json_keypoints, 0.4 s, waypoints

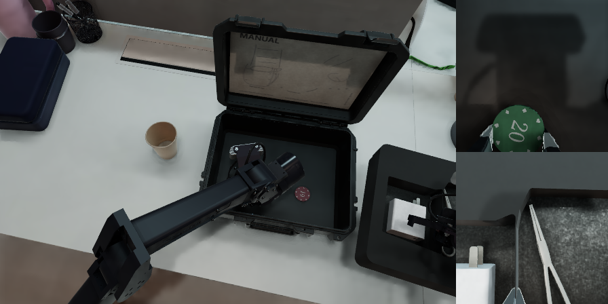R 344 -357 205, 48 -5 -88, -11 -99 0, 1. L 406 -4 25, 34 15 -93, 33 -94 -3, 37. Camera 146 -7 778, 42 8 -91, 19 -98 0
{"right": {"points": [286.8, -350.8, 310.6, 345.3, -346.2, 205.4, 343.0, -367.5, 205.4]}, "left": {"points": [365.3, -21.8, 136.6, 415.8, -31.2, 24.4, 396.8, 22.7, 25.9]}}

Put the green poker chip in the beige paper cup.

{"right": {"points": [286.7, -350.8, 310.5, 345.1, -347.0, 205.2, 343.1, -366.9, 205.3]}, "left": {"points": [373.0, -7.9, 206.0, 425.4, -16.8, 95.0, 407.1, 35.1, 95.8]}}
